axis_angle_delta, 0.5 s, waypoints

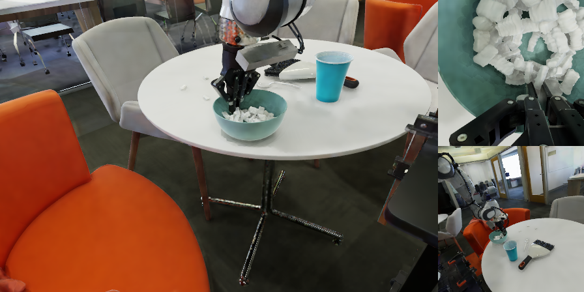R 595 123 39, 11 2 -99, 22 97 4, 10. Camera 175 601 372, 58 -57 -58, -73 -68 -7

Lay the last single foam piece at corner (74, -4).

position: 0.3 -0.1 6.0; rotation: -0.92 -0.06 -0.40 0.1; gripper: 0.0
